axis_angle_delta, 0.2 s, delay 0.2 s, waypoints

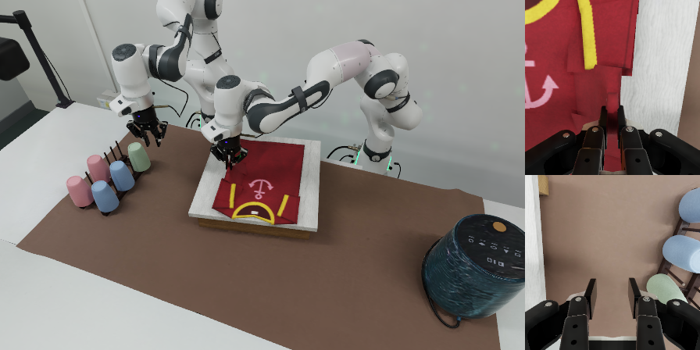R 518 -373 259, -1 0 -100, 28 -96 0, 36. L 474 -104 191, 2 -6 -100, 18 -98 6, 12. Camera 1245 288 1047, -65 -22 -73, -33 95 0

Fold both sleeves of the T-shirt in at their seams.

right rotation: 0.06 -1.00 0.01 0.4; gripper: 3.6
left position: -2.0 8.1 6.0; rotation: -0.99 -0.15 -0.07 12.2; gripper: 0.0
